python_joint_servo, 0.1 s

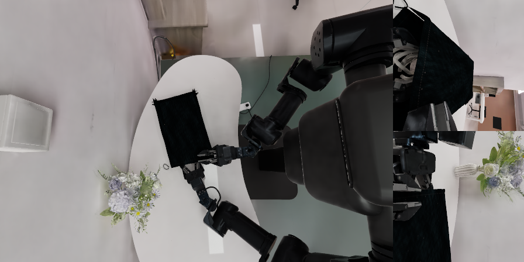R joints 20 -16 48 -107 -10 8 -44, 309 -2 100, 91 11 -39, 12 -99 0, 18. L joints -5 20 -40 -64 11 -21 -33, 375 -6 34, 39 -88 -26, -91 -40 0, 50. Camera 333 23 894, 0 -18 -98, -100 1 0
right.servo_j([0.346, -0.286, 0.845, -1.871, -0.177, 0.137, -0.772])
right.gripper.move(0.018)
left.servo_j([-0.084, 0.348, -0.701, -1.124, 0.195, -0.367, -0.574])
left.gripper.move(0.050)

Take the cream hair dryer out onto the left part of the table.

right.servo_j([0.345, -0.286, 0.846, -1.868, -0.176, 0.134, -0.771])
right.gripper.move(0.000)
left.servo_j([-0.037, 0.417, -0.682, -1.182, 0.217, -0.381, -0.588])
left.gripper.move(0.010)
